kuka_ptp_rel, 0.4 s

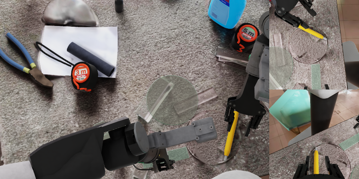R joints 99 71 -137 -95 43 -43 80, 190 -241 90, -57 56 -60, 70 71 0, 36. L joints -85 27 107 -122 -64 52 -13, 220 -60 78, -9 -36 -93, -97 25 0, 41. Camera 126 80 1050, 27 -14 -95, -47 -88 0

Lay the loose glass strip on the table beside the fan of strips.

END
